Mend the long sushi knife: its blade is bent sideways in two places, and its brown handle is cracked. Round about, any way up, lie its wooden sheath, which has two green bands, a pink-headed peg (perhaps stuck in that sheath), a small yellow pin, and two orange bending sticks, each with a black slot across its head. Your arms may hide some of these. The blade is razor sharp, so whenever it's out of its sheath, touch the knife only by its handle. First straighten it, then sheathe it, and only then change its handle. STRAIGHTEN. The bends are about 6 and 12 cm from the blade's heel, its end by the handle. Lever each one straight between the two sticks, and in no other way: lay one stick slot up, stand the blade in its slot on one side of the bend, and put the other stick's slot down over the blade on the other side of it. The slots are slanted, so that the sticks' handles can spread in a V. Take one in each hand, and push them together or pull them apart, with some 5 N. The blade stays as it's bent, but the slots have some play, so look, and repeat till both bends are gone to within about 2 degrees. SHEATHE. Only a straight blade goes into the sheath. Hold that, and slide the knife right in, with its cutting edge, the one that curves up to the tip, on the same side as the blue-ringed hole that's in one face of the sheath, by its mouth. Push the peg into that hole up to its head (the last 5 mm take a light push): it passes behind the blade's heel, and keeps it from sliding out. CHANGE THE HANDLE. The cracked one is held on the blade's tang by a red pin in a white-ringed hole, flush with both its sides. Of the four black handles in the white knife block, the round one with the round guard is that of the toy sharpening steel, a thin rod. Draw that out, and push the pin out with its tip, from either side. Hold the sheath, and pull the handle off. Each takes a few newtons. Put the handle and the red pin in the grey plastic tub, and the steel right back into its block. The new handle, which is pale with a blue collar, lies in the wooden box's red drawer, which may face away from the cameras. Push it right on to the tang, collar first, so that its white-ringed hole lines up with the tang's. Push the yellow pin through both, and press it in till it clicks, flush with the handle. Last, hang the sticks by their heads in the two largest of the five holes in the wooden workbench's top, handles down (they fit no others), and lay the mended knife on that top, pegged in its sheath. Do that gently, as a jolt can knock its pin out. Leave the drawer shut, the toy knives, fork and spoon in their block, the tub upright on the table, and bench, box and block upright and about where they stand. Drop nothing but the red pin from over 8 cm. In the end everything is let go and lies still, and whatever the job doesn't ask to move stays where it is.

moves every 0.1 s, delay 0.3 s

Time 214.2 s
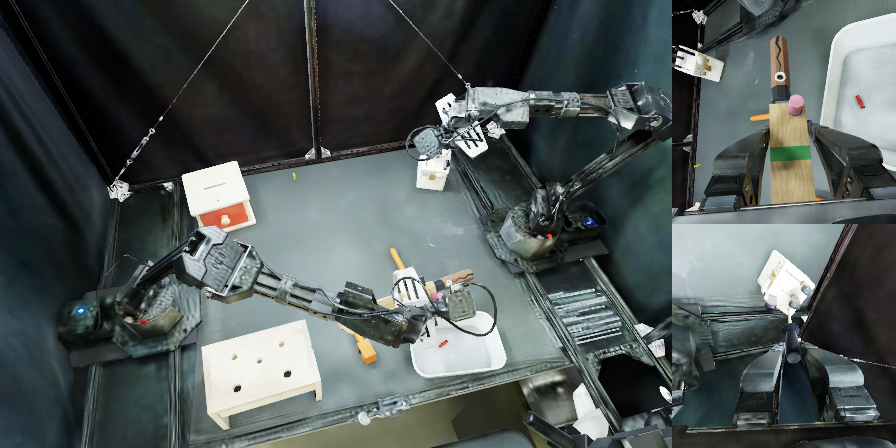C552 R574672447515584552450461577014 L547694351540566563530556422042

R500505503
R500504503
R500506503
R500506504
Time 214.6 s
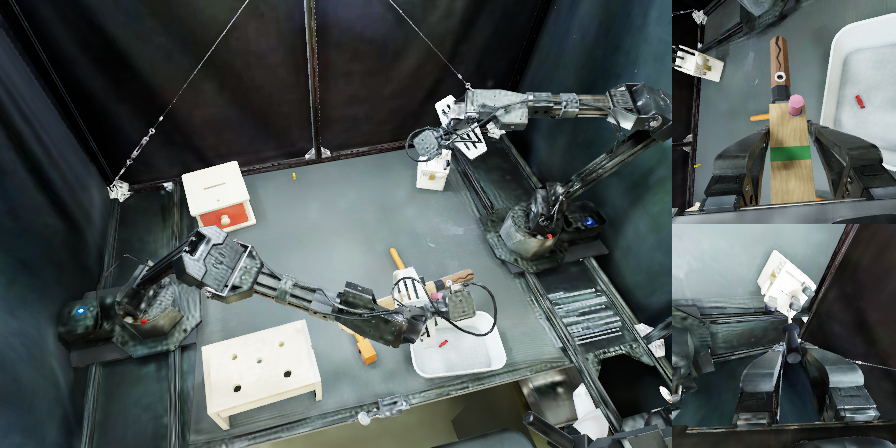C552 R574674448515584552450461577014 L547694351540566563530556422042

R500506504
R500507504
R500507504
R500506504
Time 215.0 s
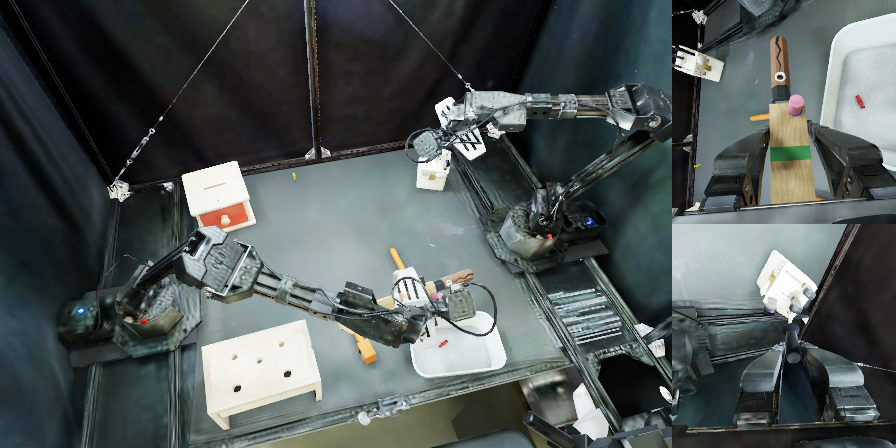C552 R574675449515584552450461578014 L547694351540566563530556422042

R500506504
R500506504
R500506504
R500506505
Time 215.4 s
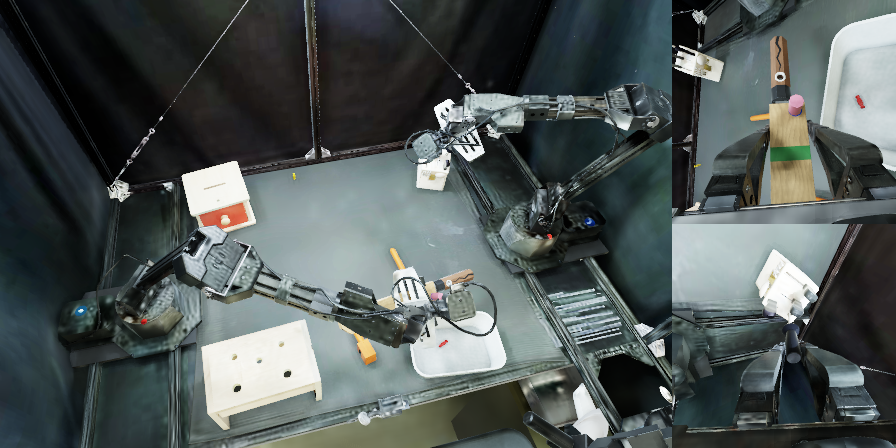C552 R574678451515584552450461578014 L547694351540566563530556422042

R500506504
R500506504
R500506504
R500506504
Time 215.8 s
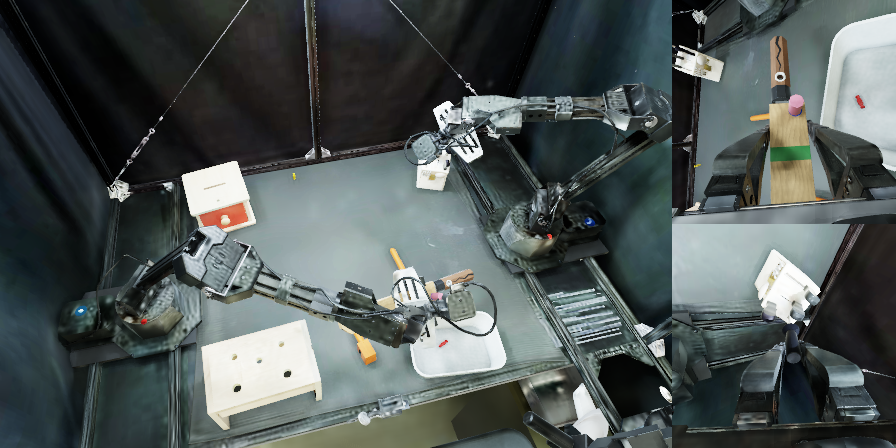C552 R574680452515584552451461578014 L547694351540566563530556422042

R500507504
R500506505
R499506504
R500506504
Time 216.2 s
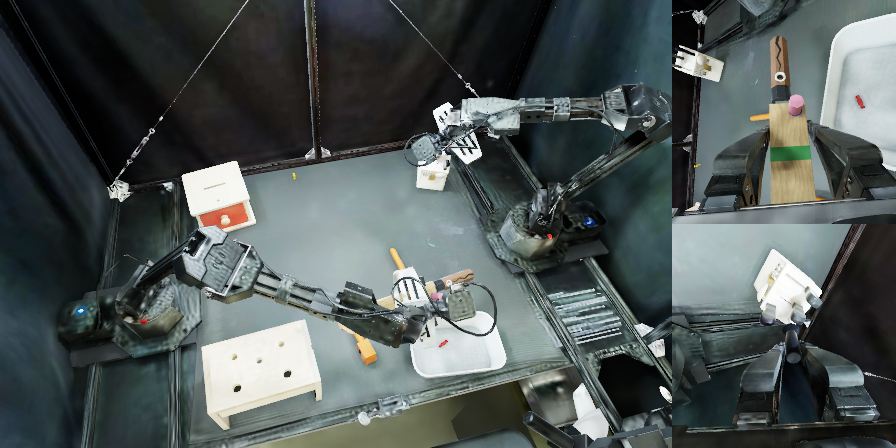C552 R575682453515584552451461578014 L547694351540566563530556422042

R500507504
R501507504
R500507504
R500506504
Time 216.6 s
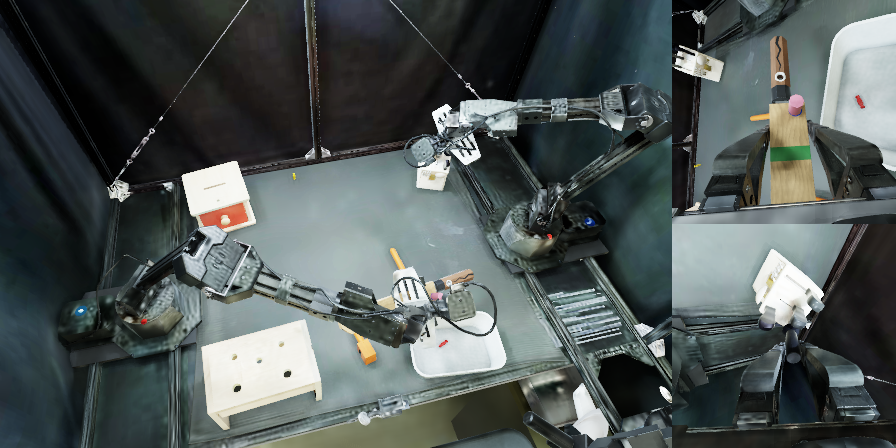C552 R575684455515584552451461578014 L547694351540566563530556422042

R500506504
R501506504
R500507504
R500506504
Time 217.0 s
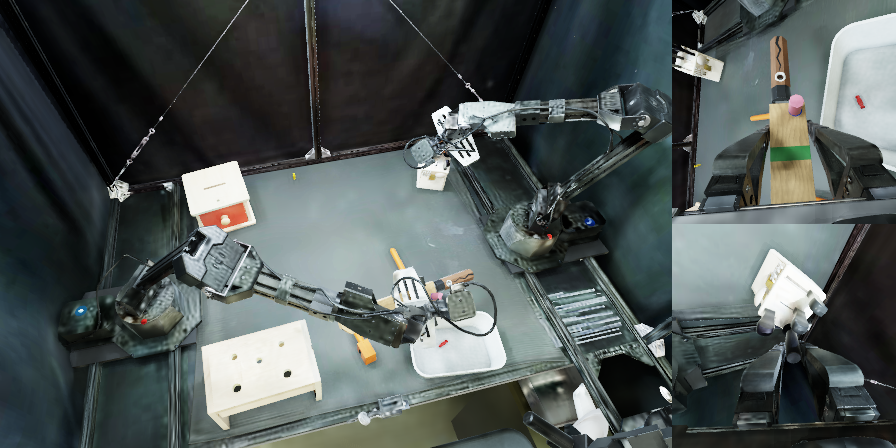C552 R575686456515584552451461578014 L547694351540566563530556422042

R500504502
R499502501
R499501501
hold
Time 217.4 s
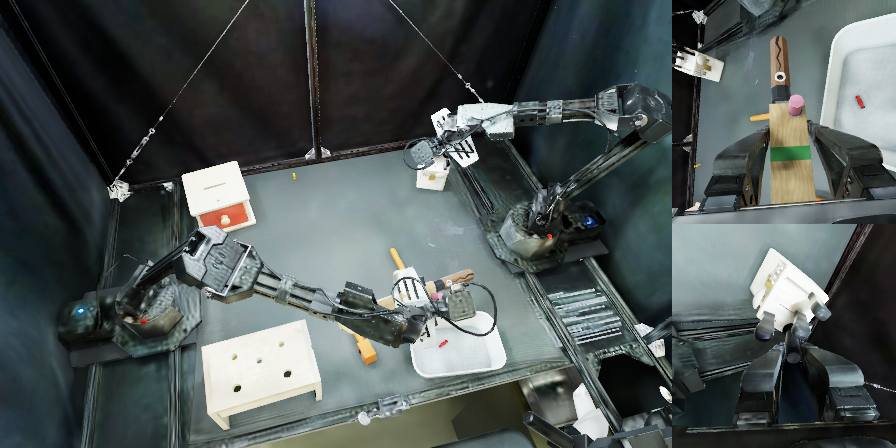C552 R575688457515584552451461578014 L547694351540566563530556422042

hold
R499500501500499500514
R500500500500499500513
R499500500500499500510
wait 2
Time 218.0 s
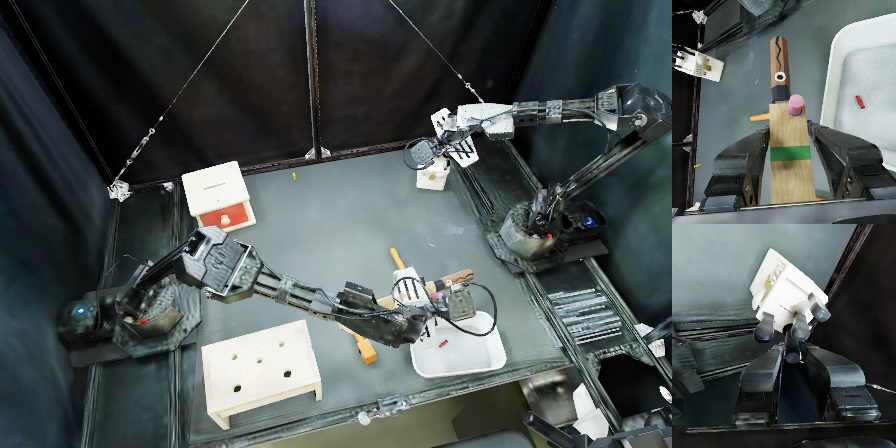C552 R575689457515584552450461578020 L547694351540566563530556422042

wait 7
R499489493
R498478487
R493468482
R491464480
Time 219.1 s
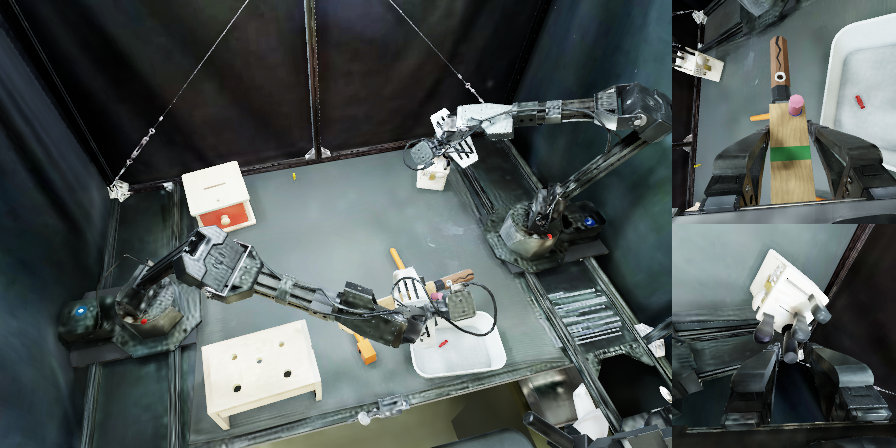C552 R575689457515584552450461578025 L547694351540566563530556422042

R491474472496500503500
R491485464492500504500
R492491461491500505500
R491495458490500505505
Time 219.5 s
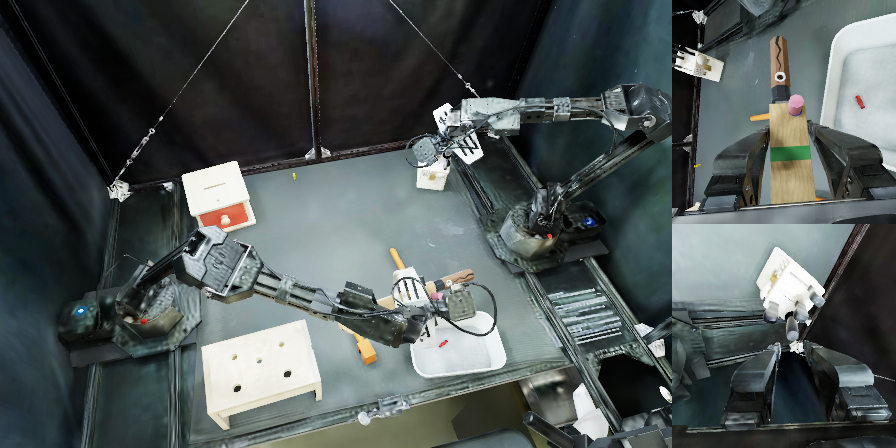C552 R575680451516584551449463578025 L547694351540566563530556422042

R492497457489500505505
R492500456488500506500
R493499468492500505500
R493499468492500504500
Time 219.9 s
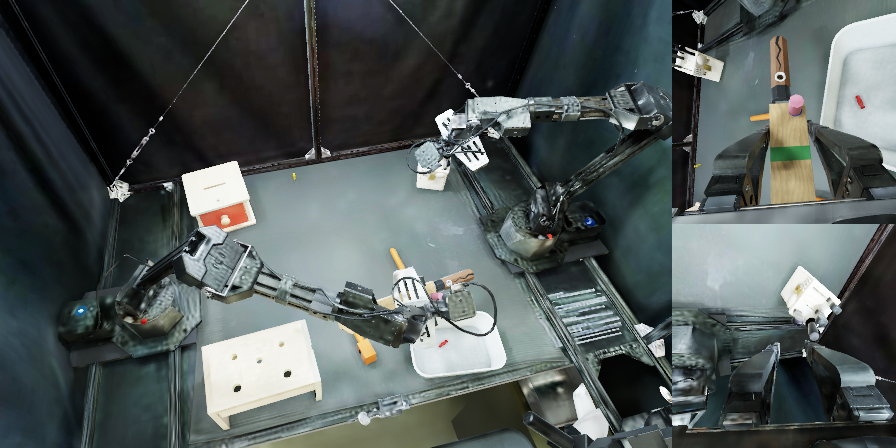C552 R573679437514590541450471581029 L547694351540566563530556422042

R493500464490500504500
R492500457488500505500
R493499468491500504500
R493499467491500505505
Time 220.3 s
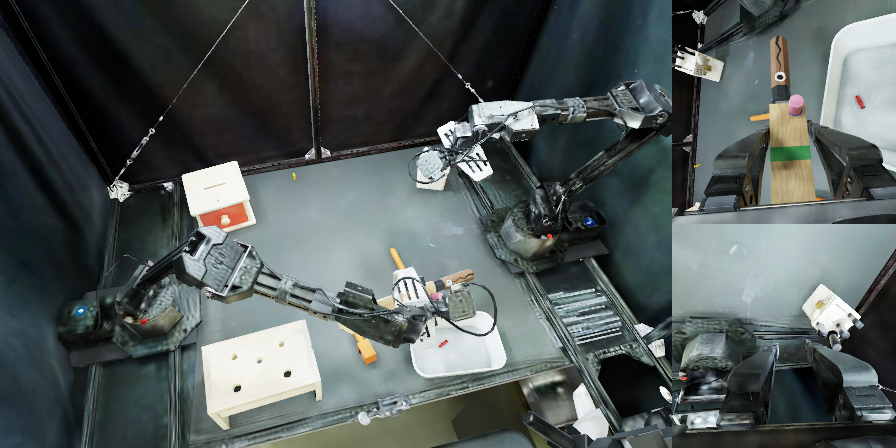C552 R572680427511594532451477584030 L547694351540566563530556422042

R492500462490500505505
R491500456488500506500
R493499466491499504500
R493499466491499504500
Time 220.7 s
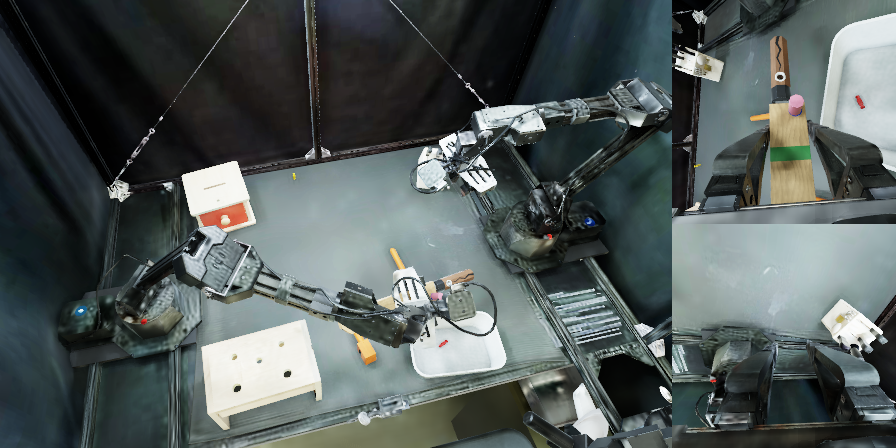C552 R571682414508598520452486587033 L547694351540566563530556422042

R492500462490500504500
R492502455488500505500
R494500466490500504500
R494501466490500503505
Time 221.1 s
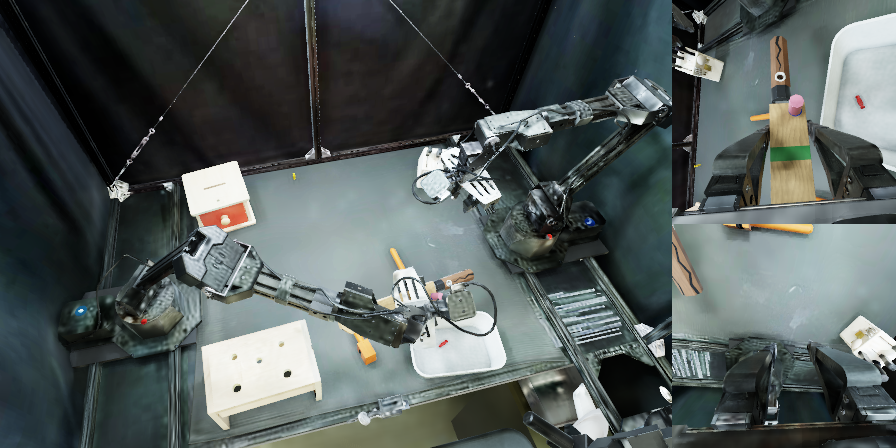C552 R570683403504599511452493587034 L547694351540566563530556422042

R494502462490500503505
R494503456488500504500
R496502465491499503500
R496504467491500503500
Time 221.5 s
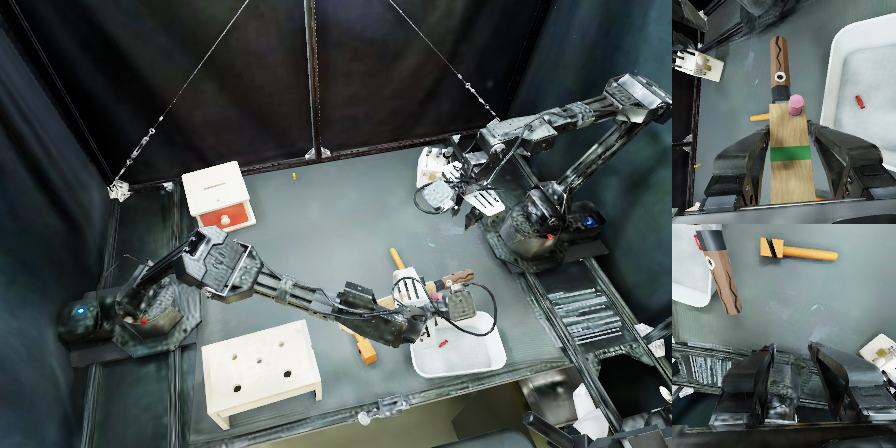C552 R568684389500600497452502588038 L547694351540566563530556422042

R496506467491500502500
R496506467491500502500
R497505471492500502500
R498503480494501501500
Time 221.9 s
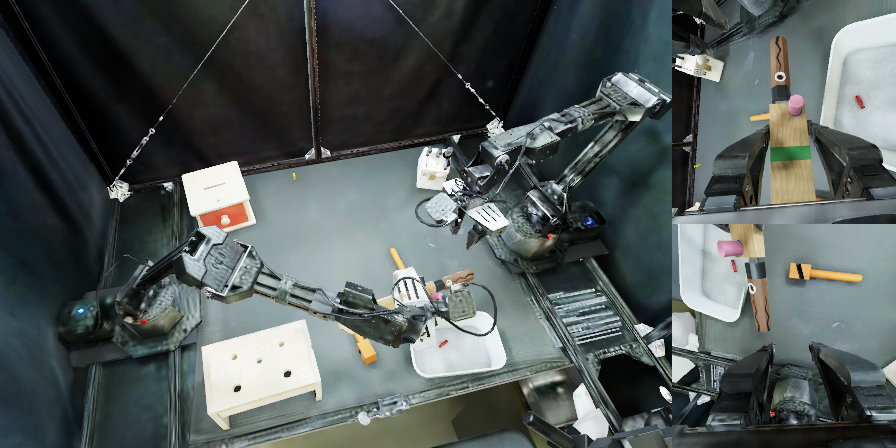C552 R566686377496599487451510587039 L547694351540566563530556422042

R499507486497500500500
R499509491
R498509492
R499508493
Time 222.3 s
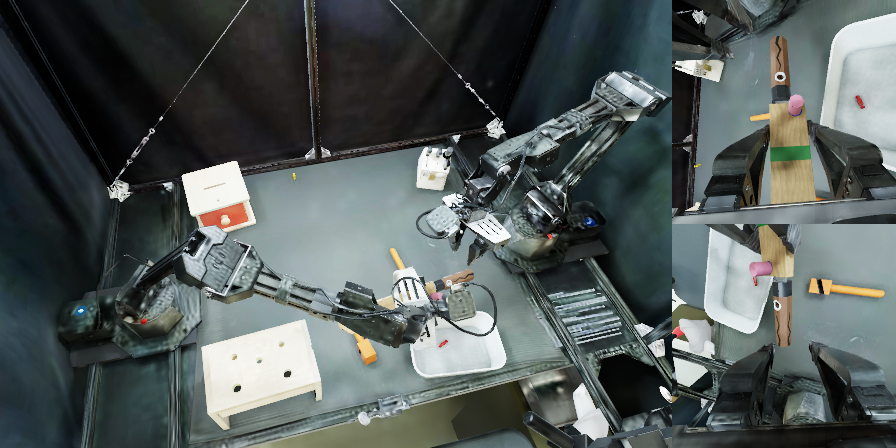C552 R565688369494598479450515586039 L547694351540566563530556422042

R499508494
R499507494
R499507494
R499507494498501501500
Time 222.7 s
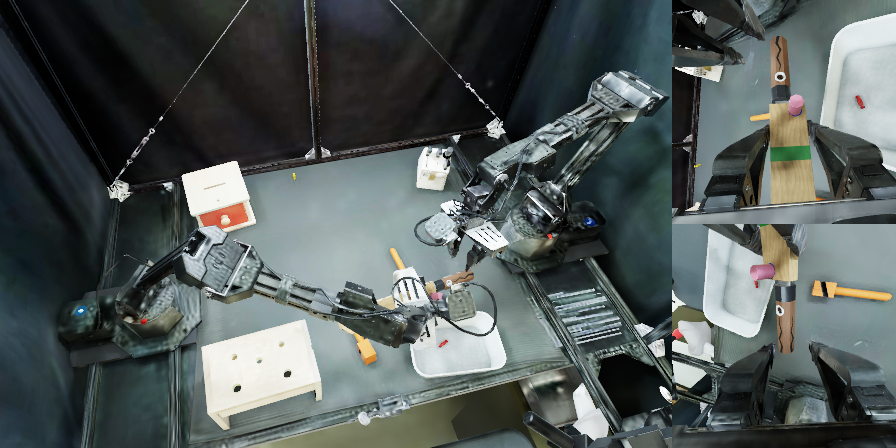C552 R565691368495598479450515585039 L547694351540566563530556422042

R499504495
R500501496
R500500496
R500499497
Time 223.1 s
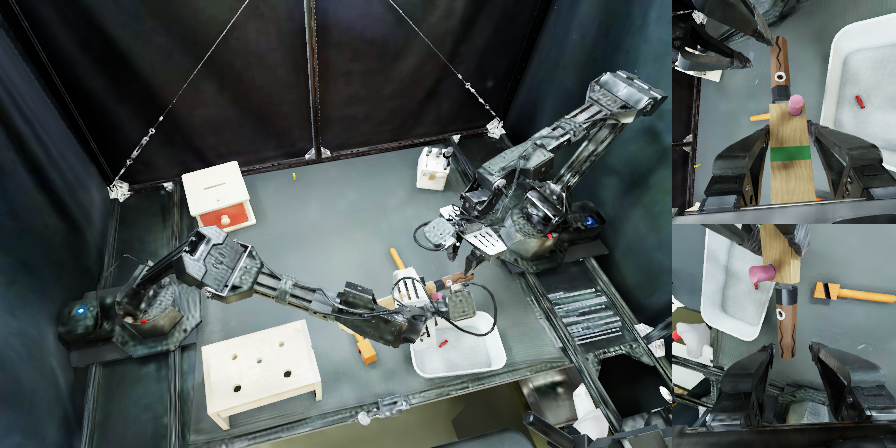C552 R565693367494598479450516585039 L547694351540566563530556422042

R500500497
R500499496
R500499497
hold
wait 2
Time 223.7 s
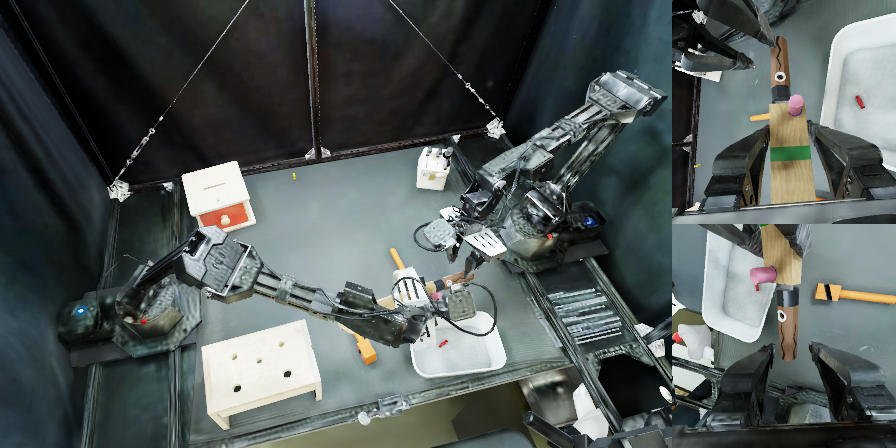C552 R565694366494597478451516586039 L547694351540566563530556422042

hold
R499509498
R498517496500499499500
R497524495
R498525495500500498500
R499517496
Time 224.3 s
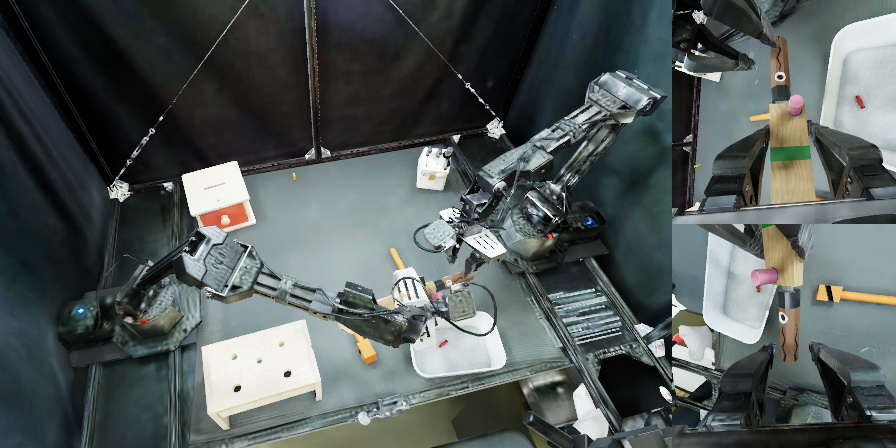C552 R565694365493597478451516586039 L547694351540566563530556422042

R501508498
R501503500
R501502501
R501502501
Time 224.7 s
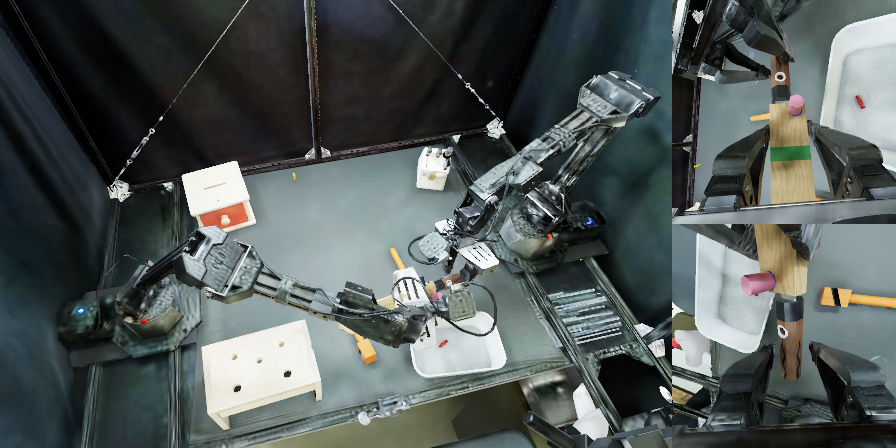C552 R564702364495597477452518586039 L547694351540566563530556422042

hold
R501501501500499500470
R501501500500499500470
R500500500500500500482
R500500501500500500486
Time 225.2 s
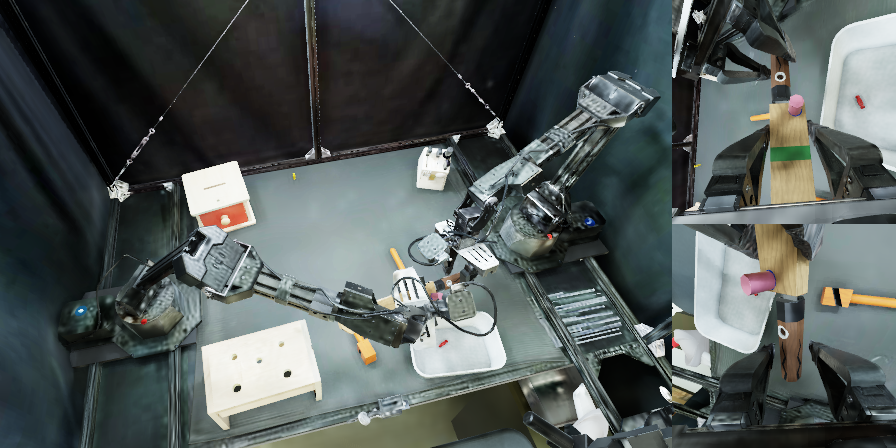C552 R564702363495597477452518586033 L547694351540566563530556422042

R500500501500500500486
R500500501500500500486
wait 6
R503501501
R506501503
R509502505
R512503505
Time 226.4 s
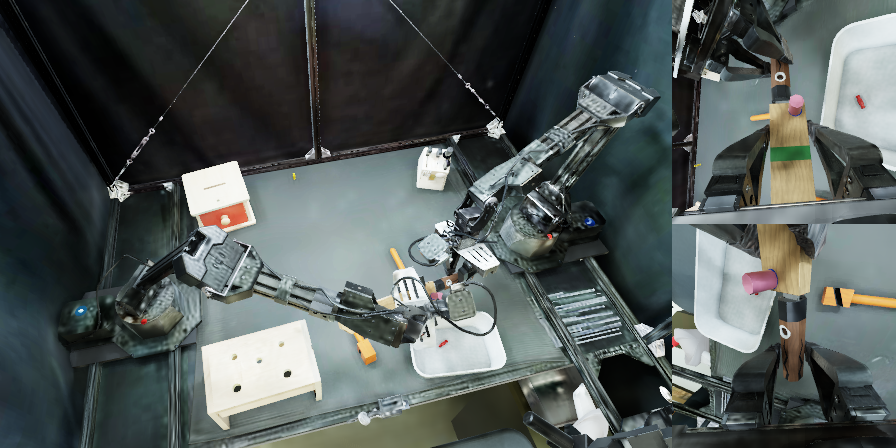C552 R564702363495597477451518586024 L547694351540566563530556423042

R514503506
R516504507
R518504508
R518504508
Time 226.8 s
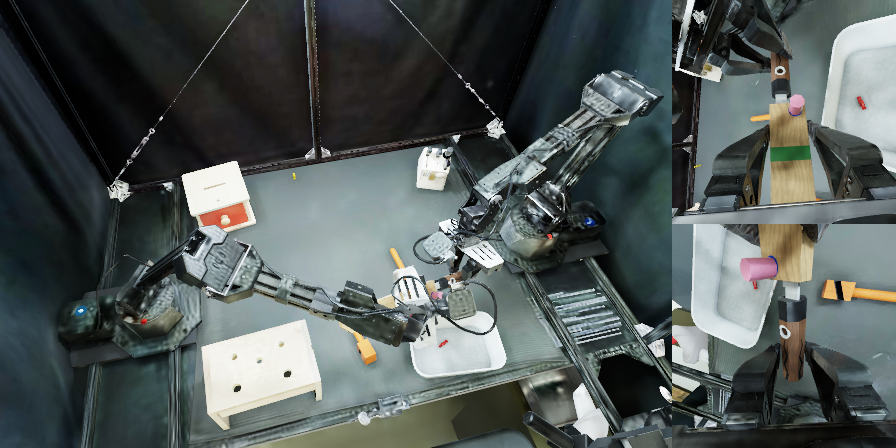C552 R567703365495597477451518585024 L547694351541566563530556423042

R517503507
R518504507
R518504507
R517504507
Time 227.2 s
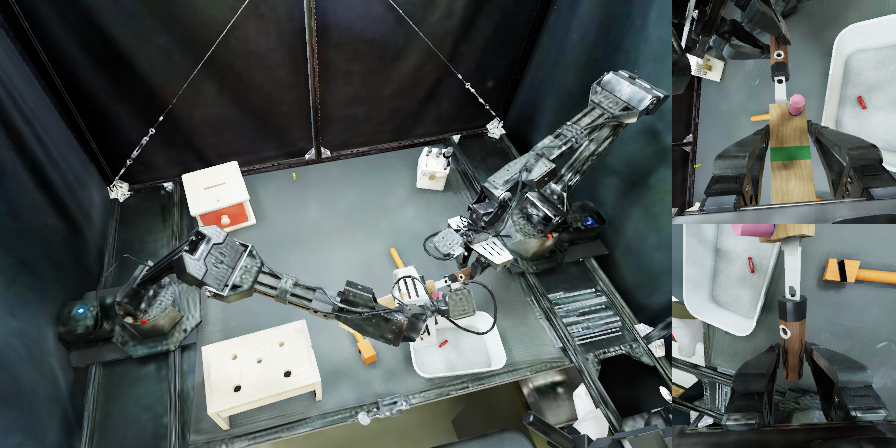C552 R573704368495597477451518585024 L547694352540566563530556423042

R517504507 L491500513500492497490
R518504507 L481500525500485493490
R509502496502503498490 L474500534500480491490
R501501485503505497490 L473496539500479490490
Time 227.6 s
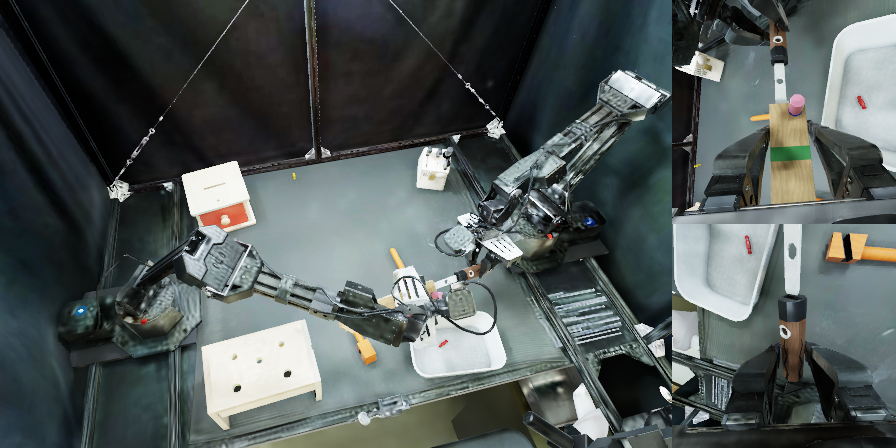C552 R578705371495597477450517585024 L547694351540566563530556423042

R495499477504506498490 L473496544501479490490
R491496475504506499490 L472499545501479491490
R492496482502504500490 L481498531501486494490
R491496481502504500490 L480499531501485494490
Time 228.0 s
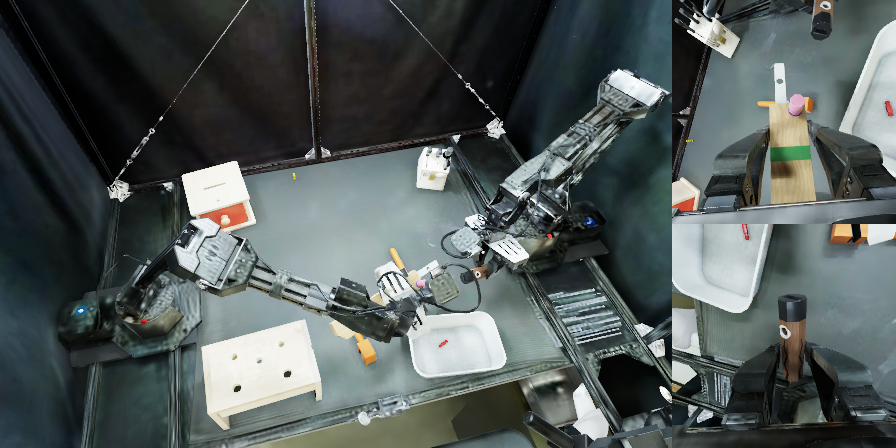C552 R582707370497598480455516588024 L540696360533563571553550431042

R489496477502506499490 L477501532500483492490
R492497481502504499490 L482500528500487494490
R491497479502504499490 L479501532501485494490
R488498475503507499490 L476503534501482493490
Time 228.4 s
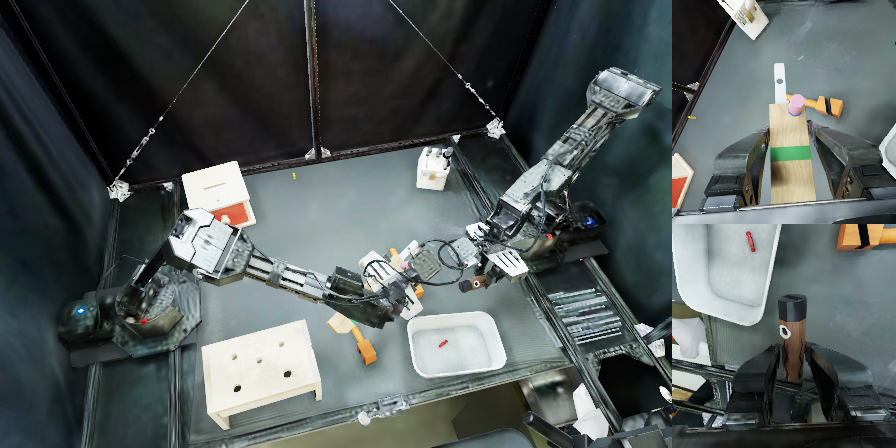C552 R581706364498599484460514591024 L533696370524560577569545443042

R491498479502505500490 L480501527501486495490
R490499476503505500490 L479502530500486495490
R486500472504507499490 L476504533500483493490
R488499477502505499490 L480503527501486495490
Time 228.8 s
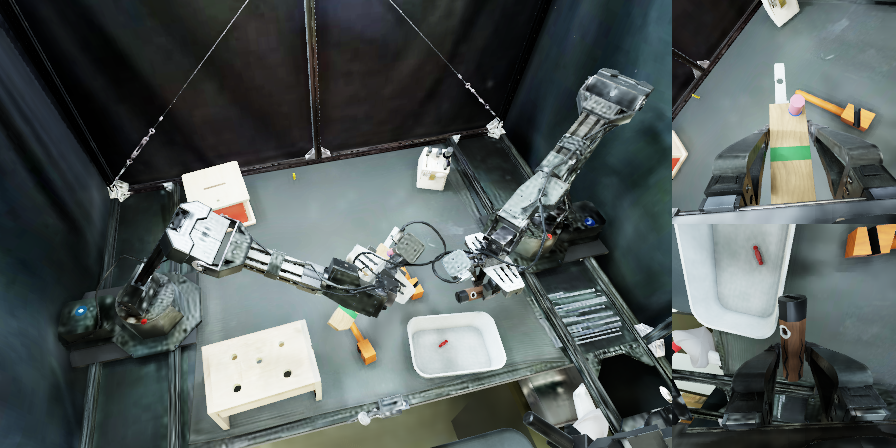C552 R579707358500599488466511593024 L526698379515558580582538457042

R487500476502505500490 L478504531501485495490
R485502472503507499490 L475506532501483493490
R488501477502505500490 L480504526500487495490
R487501475503505499490 L478505530500485495490
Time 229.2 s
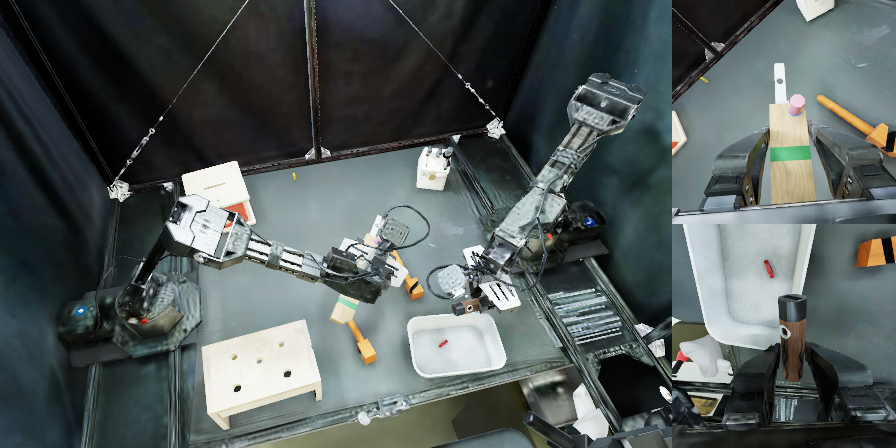C552 R576708351501600493472507596024 L520699387506558581590531471042

R485502472503507499490 L474508532500482493490
R488500477502505500490 L478507525500486495490
R487500475502505500490 L476508528500485495490
R485501472503507499490 L474510530500483493490
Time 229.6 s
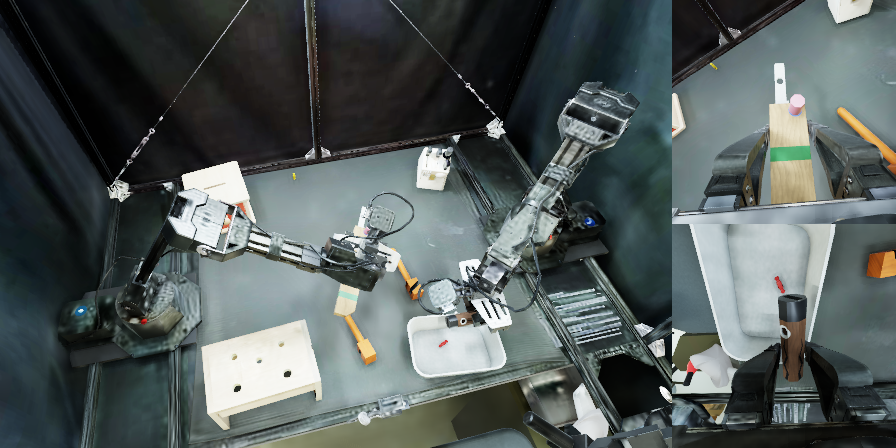C552 R572709345503600496477504597024 L515701395499557582595525484042

R488500477502506500490 L477508525500486496490
R493497486501503501490 L475510529500485496490
R496495492 L474512530500483494490
R497495494 L478512524500486496490
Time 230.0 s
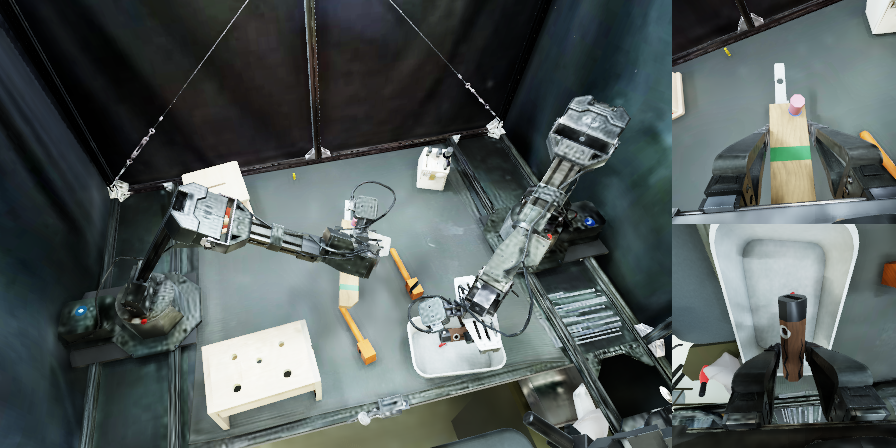C552 R568712336506600501485500599024 L508704404489558581599515503042

R497495494 L477513525499486496490
R498495495 L477515523499486496490
R499496496 L476517523499486496490
R499497498 L481514518500490499490
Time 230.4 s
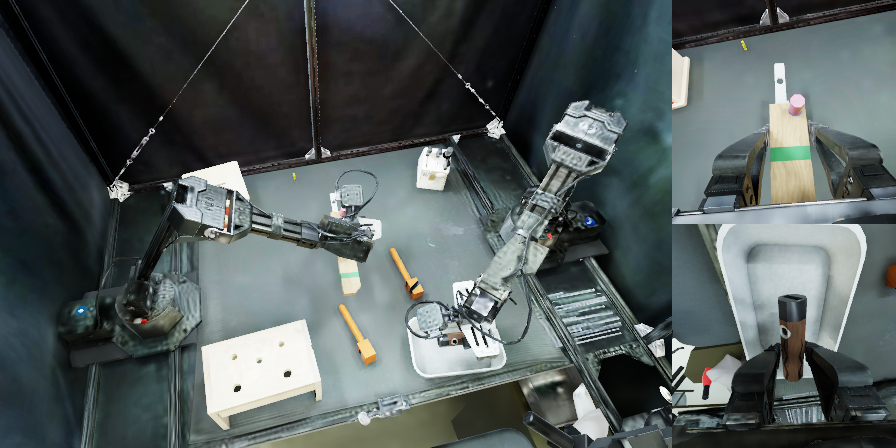C552 R567712335506600503486498599024 L502706412481559578598506519042

R499497498 L483514514499492500490
L484514512499492500490
R499498499 L483515512499492500490
L483515513499493501490
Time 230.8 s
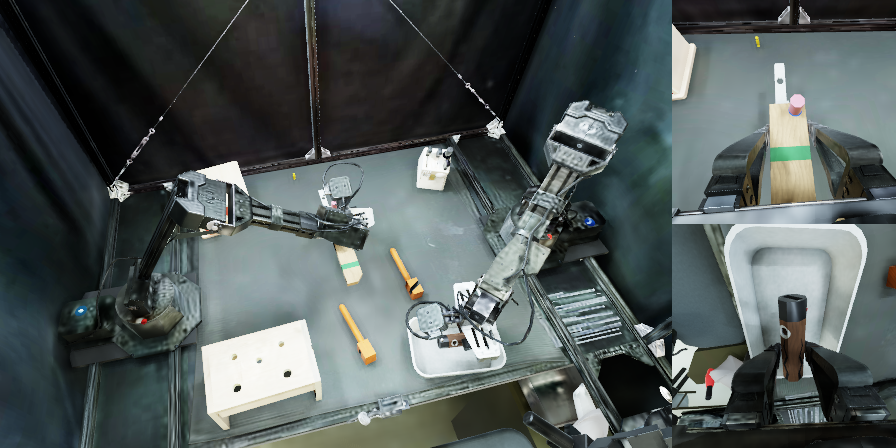C552 R567711334505600502487499599024 L497708419475561575595499532042

L485514511499494501490
L487513509499495501490
L487513508499495502490
L486513508499494502490
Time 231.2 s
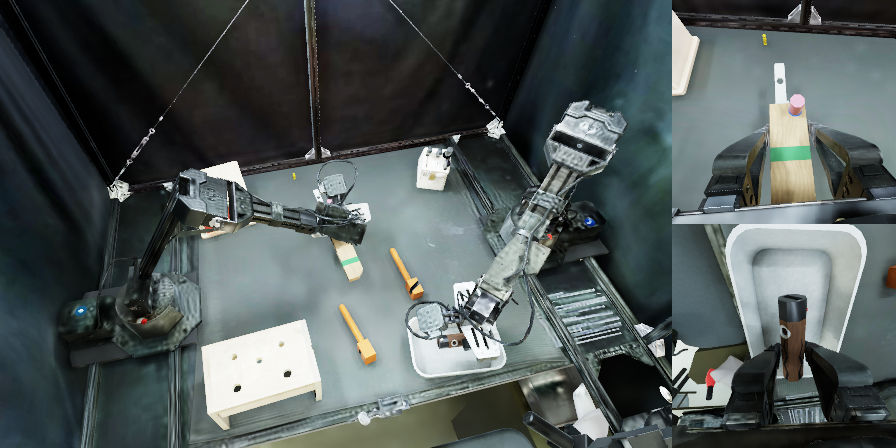C552 R567711334505600502487499599024 L494710422472562573592496538042

L486512508499494501490
L488510507499496502490
L490509505499497503490
L491509503499498503490
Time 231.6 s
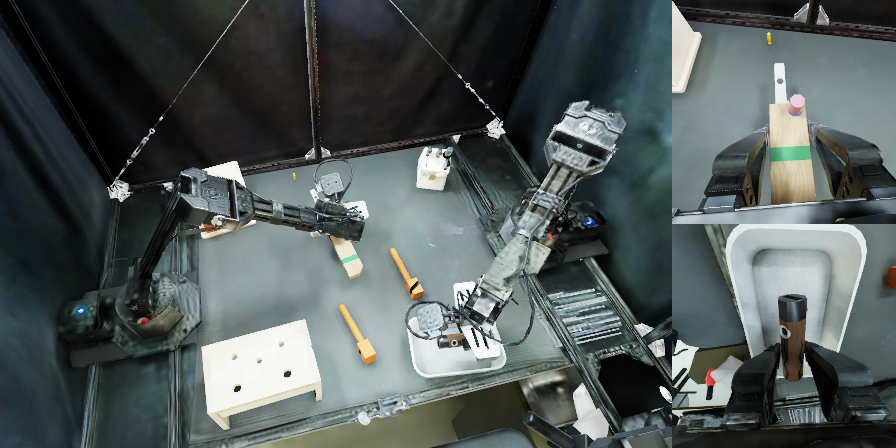C552 R567711334505600502487499599024 L493711423471563572591495541042

L491508503500498503490
L492507503500498502490
L492507503
L492506503500498503490
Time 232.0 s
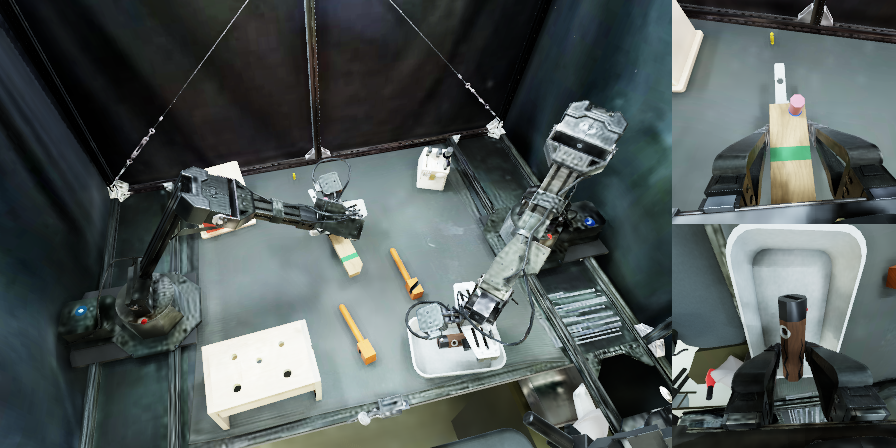C552 R567711334505600502487499599024 L492712424469563571590495543042

L495505502
L497502501
hold
hold
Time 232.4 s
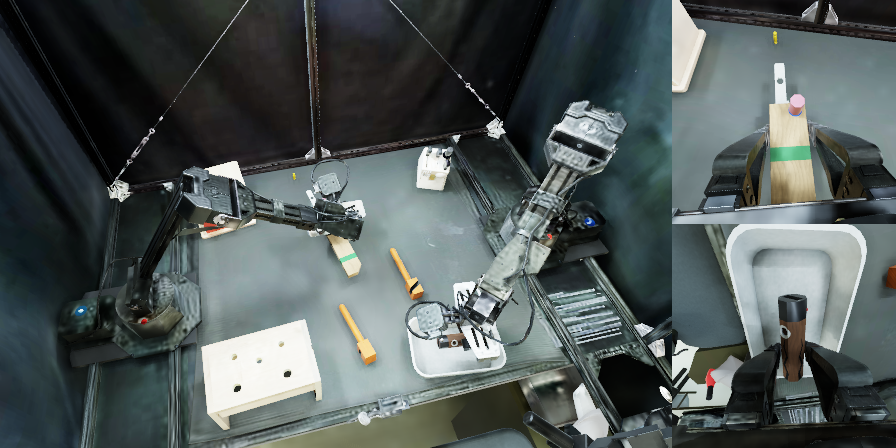C552 R567711334505600502487499599024 L490714425467563571589496545042

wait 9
R500508500 L500505500
R501516500 L500510500
R501522502 L500514500500501499490
R503528504501501499490 L499517500
R504530504 L498515499
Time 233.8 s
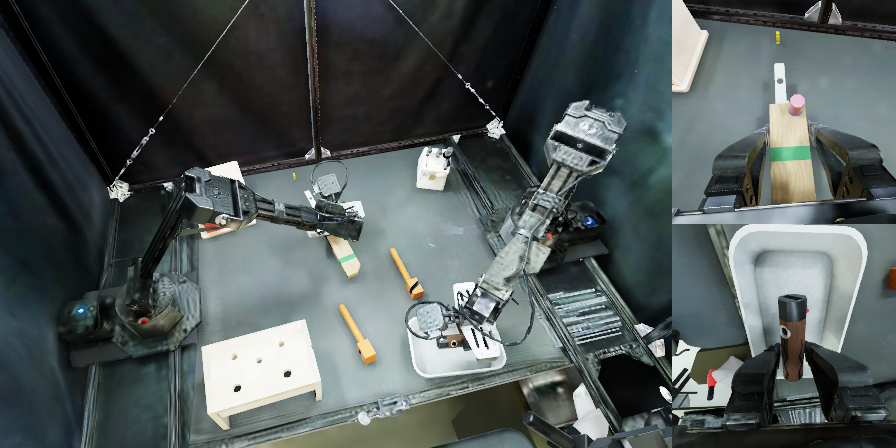C552 R566711333504600501487500599024 L490715425466562571589497545042

R504530505 L498512499
R505530505 L498510499
R505530505 L498510499
R504522505 L498507500
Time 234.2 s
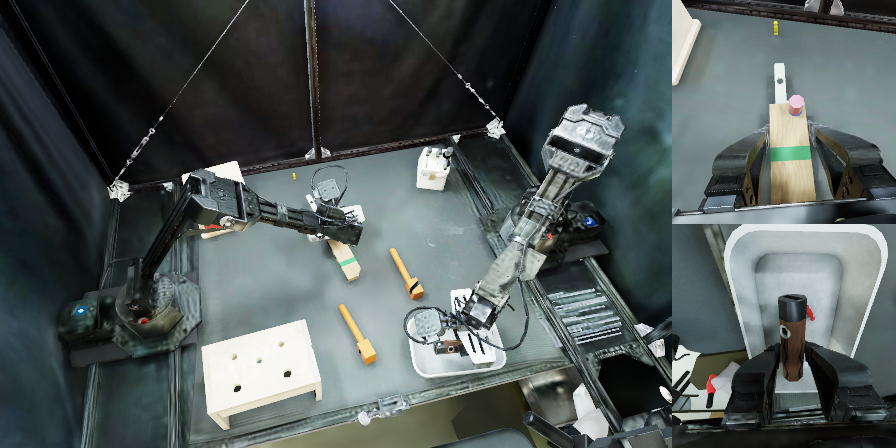C552 R566717332503600499487501599024 L490719425468562571589495545042

R504514506 L498505499
R504509506 L498503499
R505509505 L497502500
R505508505502500499514 L498502500500500500517
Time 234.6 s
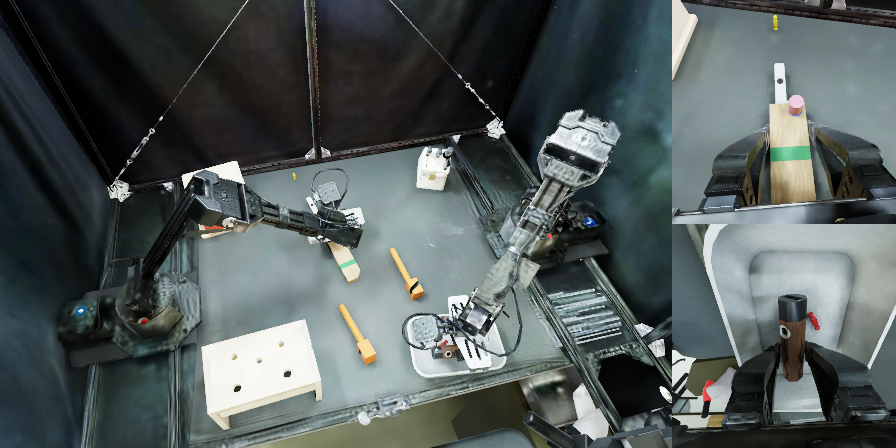C552 R566724332503600499488502599024 L490721425468562571589495545042

R504508506502500499514 L498502499500500500517
R503506504502500499511 L498502499500500500513
R502504502
R502502501
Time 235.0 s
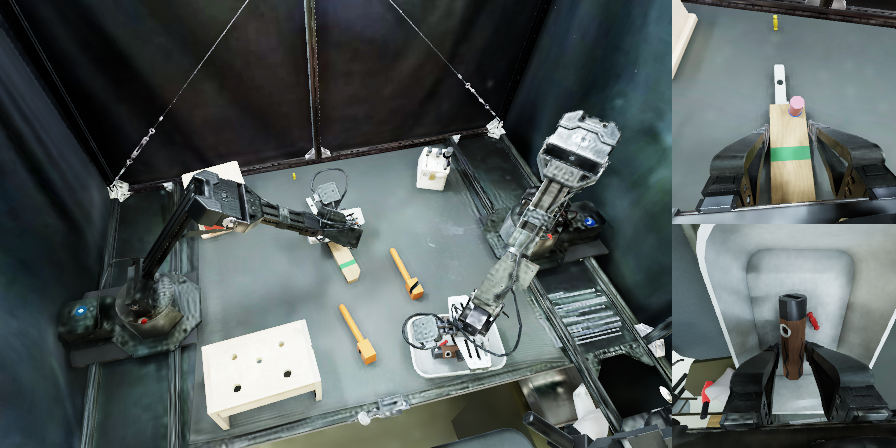C552 R566725333503600499488501599031 L490721425468562571589495545050

hold
hold
hold
hold
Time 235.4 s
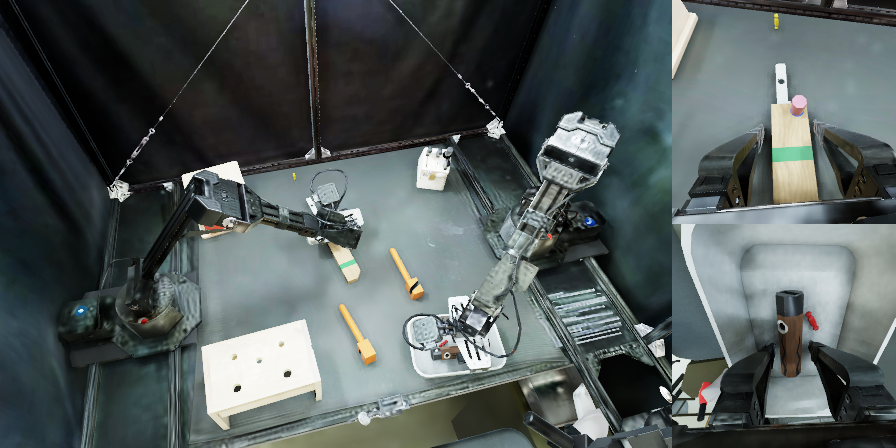C552 R567726333504600501488500599037 L490722425468562571589495545058

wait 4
R500481500 L502487494
R499462500 L505474489
R488451508500504504500 L497462486499500500500
R477450516500508508500 L490457484498501499500
R470463525502512510500 L479462488497501498500
